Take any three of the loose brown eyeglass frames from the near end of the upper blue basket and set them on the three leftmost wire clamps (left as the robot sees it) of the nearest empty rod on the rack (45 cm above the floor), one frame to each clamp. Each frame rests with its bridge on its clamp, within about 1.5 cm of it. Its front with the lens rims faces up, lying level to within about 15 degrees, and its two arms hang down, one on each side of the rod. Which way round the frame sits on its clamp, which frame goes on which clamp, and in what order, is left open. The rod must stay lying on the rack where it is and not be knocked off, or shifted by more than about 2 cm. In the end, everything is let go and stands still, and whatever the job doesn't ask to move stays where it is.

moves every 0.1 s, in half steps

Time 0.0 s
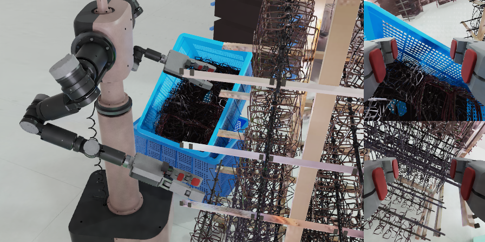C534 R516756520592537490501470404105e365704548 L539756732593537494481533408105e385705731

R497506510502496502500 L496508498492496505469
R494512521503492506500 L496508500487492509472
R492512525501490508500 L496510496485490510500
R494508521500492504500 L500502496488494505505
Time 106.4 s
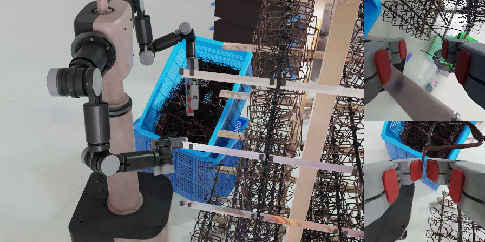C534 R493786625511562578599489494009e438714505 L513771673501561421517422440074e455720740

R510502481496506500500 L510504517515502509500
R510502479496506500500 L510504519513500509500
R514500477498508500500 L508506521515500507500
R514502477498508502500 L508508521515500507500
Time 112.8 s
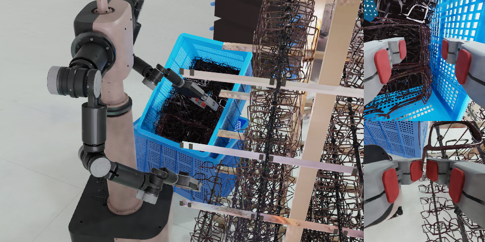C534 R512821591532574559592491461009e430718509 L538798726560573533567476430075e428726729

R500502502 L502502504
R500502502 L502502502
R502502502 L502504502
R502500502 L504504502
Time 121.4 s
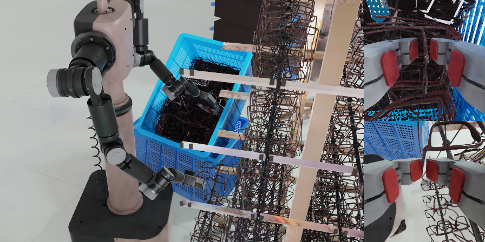C534 R517830606531572562591498458009e441719527 L545817743540576552581497441029e454721721

hold
hold
hold
hold
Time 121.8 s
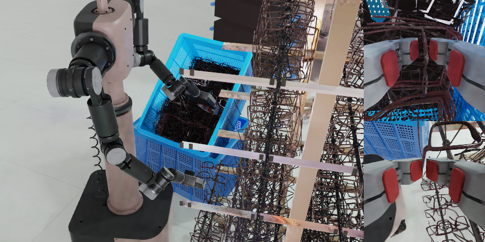C534 R517830606531572562591498458009e441719527 L545817743540576552581497441028e454721721

hold
hold
hold
hold
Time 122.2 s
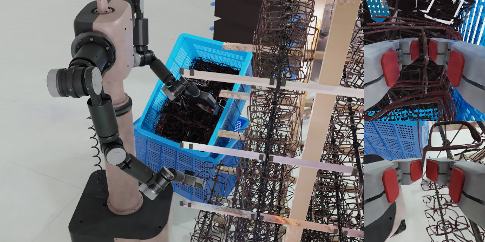C534 R517830606531572562591498458009e441719527 L545817743540576552581497441025e454721721

hold
hold
hold
hold
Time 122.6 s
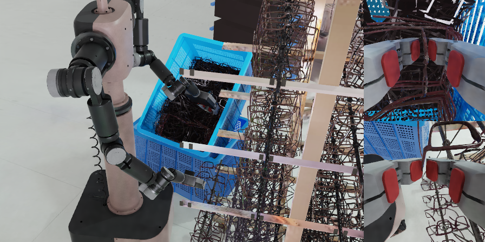C534 R517830606531572562591498458009e441719527 L545817743540576552581497441026e454721721

hold
hold
hold
hold
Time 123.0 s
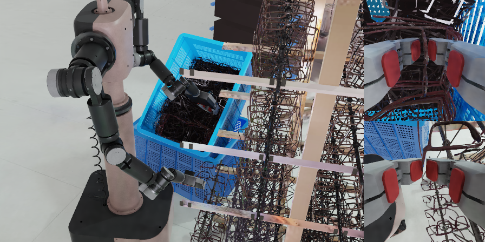C534 R517830606531572562591498458009e441719527 L545817743540576552581497441025e454721721

hold
hold
hold
hold
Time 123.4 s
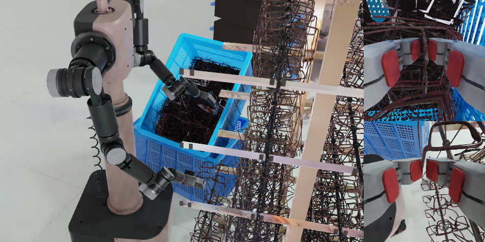C534 R517830606531572562591498458009e441719527 L545817743540576552581497441024e454721721

hold
hold
hold
hold
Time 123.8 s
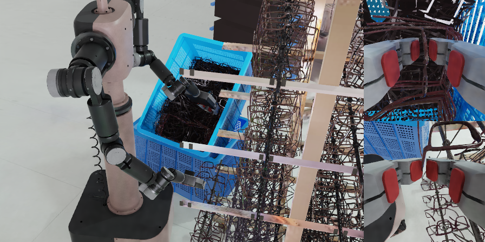C534 R517830606531572562591498458009e441719527 L545817743540576552581497441024e454721721

hold
hold
hold
hold
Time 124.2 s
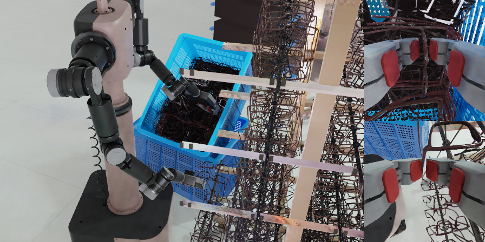C534 R517830606531572562591498458009e441719527 L545817743540576552581497441025e454721721

hold
hold
hold
hold
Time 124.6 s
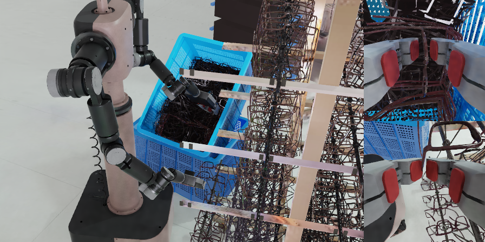C534 R517830606531572562591498458009e441719527 L545817743540576552581497441025e454721721

hold
hold
hold
hold
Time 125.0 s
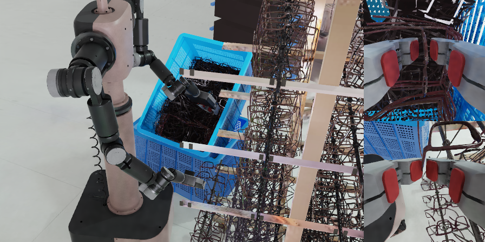C534 R517830606531572562591498458009e441719527 L545817743540576552581497441026e454721721

hold
hold
hold
hold
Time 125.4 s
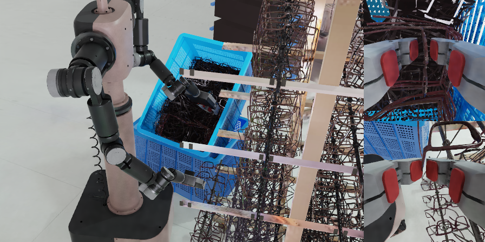C534 R517830606531572562591498458009e441719527 L545817743540576552581497441027e454721721

hold
hold
L500500500500500500505
hold
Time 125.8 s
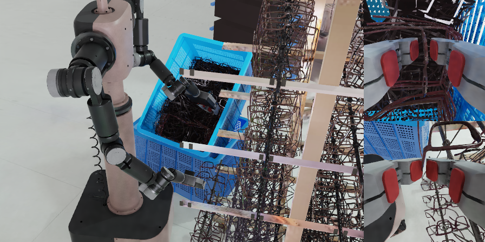C534 R517830606531572562591498458009e441719527 L545817743540576552581497441026e454721721

hold
hold
L500500500500500500505
hold
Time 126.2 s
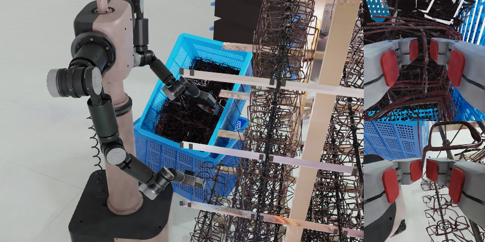C534 R517830606531572562591498458009e441719527 L545817743540576552581497441027e454721721

hold
hold
L500500500500500500505
hold
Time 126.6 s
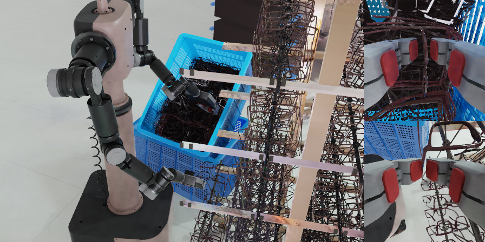C534 R517830606531572562591498458009e441719527 L545817743540576552581497441028e454721721

hold
hold
hold
hold
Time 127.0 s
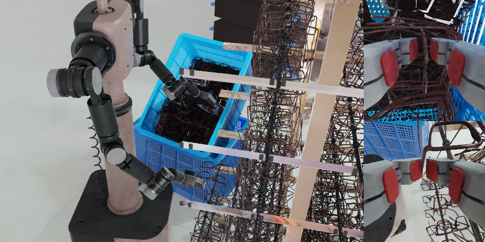C534 R517830606531572562591498458009e441719527 L545817743540576552581497441028e454721721

hold
hold
hold
hold
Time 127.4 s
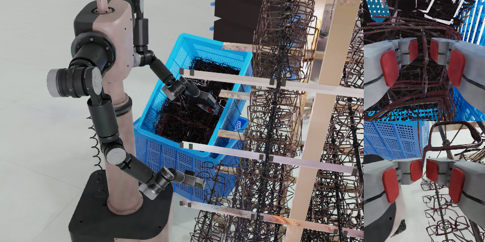C534 R517830606531572562591498458009e441719527 L545817743540576552581497441029e454721721

hold
hold
hold
L500500500500500500505
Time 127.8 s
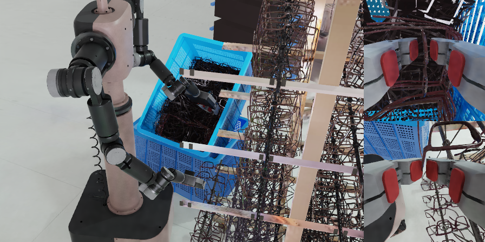C534 R517830606531572562591498458009e441719527 L545817743540576552581497441029e454721721

hold
hold
hold
hold
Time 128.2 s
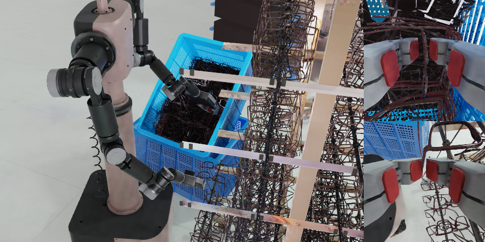C534 R517830606531572562591498458009e441719527 L545817743540576552581497441028e454721721

hold
hold
hold
hold
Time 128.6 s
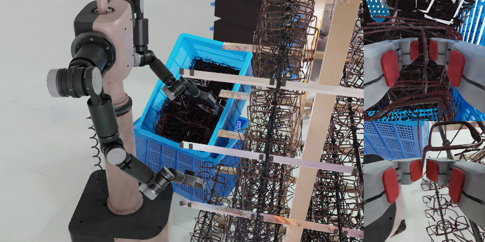C534 R517830606531572562591498458009e441719527 L545817743540576552581497441028e454721721

hold
hold
R500500500500500500519 L498500500500500500483
R500500500500500500519 L500500500500500500486
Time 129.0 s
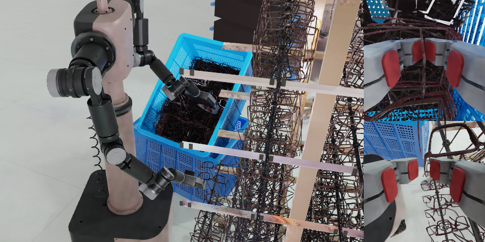C534 R517830606531572562591498458024e441719527 L545816744540575552581497441010e454721721

R500500500500500500505 L500500500500500500506
hold
hold
hold
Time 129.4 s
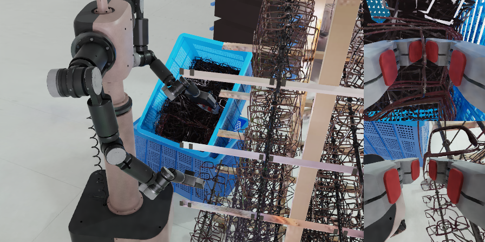C534 R517830606531572562591498458023e441719527 L545816744540575552581497441008e454721721

hold
R500500500500500500505
hold
hold
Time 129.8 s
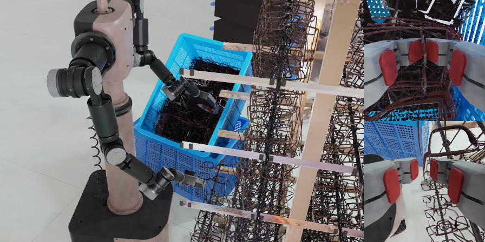C534 R517830606531572562591498458028e441719527 L545816744540575552581497441009e454721721

hold
hold
hold
hold
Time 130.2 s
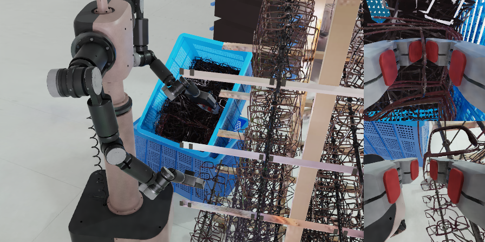C534 R517830606531572562591498458027e441719527 L545816744540575552581497441009e454721721

hold
hold
hold
hold
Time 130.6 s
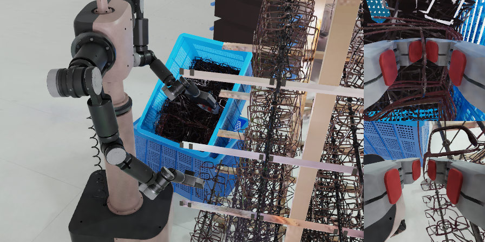C534 R517830606531572562591498458023e441719527 L545816744540575552581497441009e454721721

R498500500500500500505
hold
hold
hold
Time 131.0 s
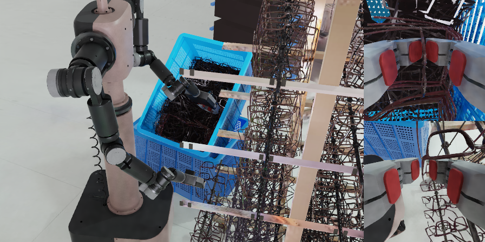C534 R518830606531572563591497458023e441719527 L545816744540575552581497441009e454721721

hold
hold
hold
hold
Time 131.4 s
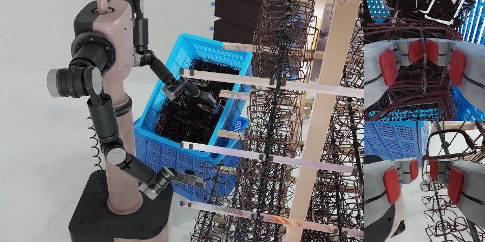C534 R518830606531572563591497458027e441719527 L545816744540575552581497441009e454721721

hold
hold
hold
R500500500500500500505
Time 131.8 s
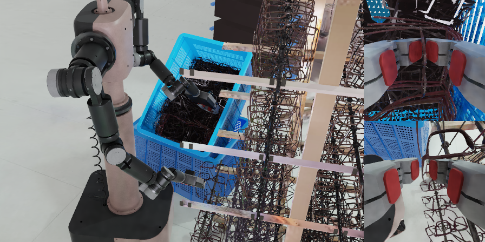C534 R518830606531572563591497458027e441719527 L545816744540575552581497441009e454721721

hold
hold
hold
hold
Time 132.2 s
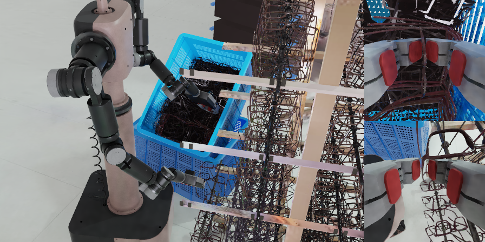C534 R518830606531572563591497458022e441719527 L545816744540575552581497441009e454721721

hold
hold
hold
hold
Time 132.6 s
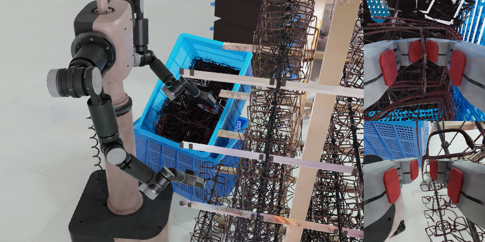C534 R518830606531572563591497458027e441719527 L545816744540575552581497441009e454721721

hold
hold
hold
R500500500500500500505
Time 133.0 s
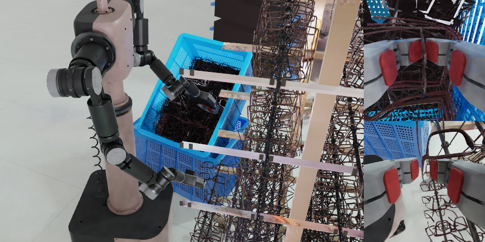C534 R518830606531572563591497458028e441719527 L545816744540575552581497441009e454721721

hold
hold
hold
hold
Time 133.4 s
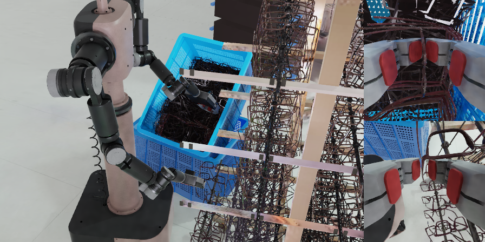C534 R518830606531572563591497458022e441719527 L545816744540575552581497441009e454721721

R500498498 L497490494
R500496496500500500505 L493480489
R497496494 L491480487
R497494494 L491480487
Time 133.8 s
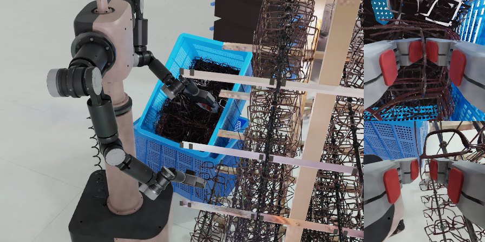C534 R518829605532572562591497458026e440720526 L543813742540575552581497442009e452722720

R497494494 L493478487
R498496496 L495484490
R498496496 L493486489
R496494496 L491482487498502500500
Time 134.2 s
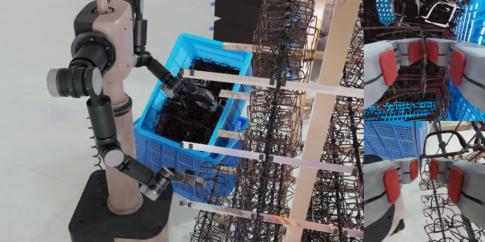C534 R518828604532572562590497458028e439720524 L542809739540576552581497441009e451722719

R495494494 L492480483e497504508
R497494494 L490480485498500502500e503502506
R497494494 L494478484
R495494494 L492480481496504502500
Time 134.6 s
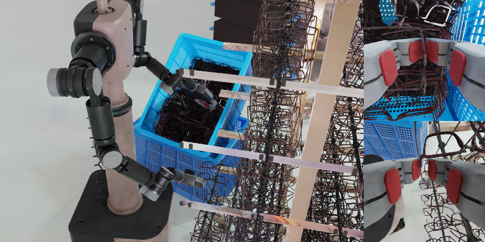C534 R518826603532572562590497458024e438720522 L540804736540577550580497441009e450723719

R495494494500500500505 L492484479492506503500
R497494494 L492486481492504503500
R495494494 L492482479492504505500
R495494494 L492488485494504505500
